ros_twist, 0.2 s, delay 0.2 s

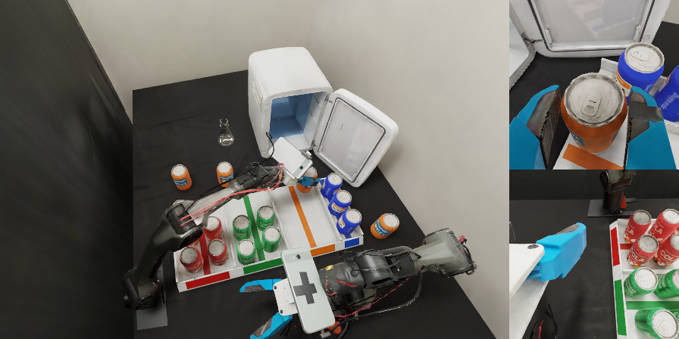R -73 -14 267, -14 81 -57, 98 19 2, 88. L 408 -243 144, 47 -65 -60, -81 -58 0, 55. Camera -131 -11 971, 56 -2 -83, -1 -100 2

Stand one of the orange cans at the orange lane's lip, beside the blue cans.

right_twist: {linear: {x: 0.000, y: 0.000, z: 0.000}, angular: {x: 0.00, y: 0.00, z: 0.00}}
right_gripper: {position: 0.089}
left_twist: {linear: {x: -0.112, y: -0.025, z: 0.003}, angular: {x: 0.01, y: -0.01, z: -0.15}}
left_gripper: {position: 0.028}
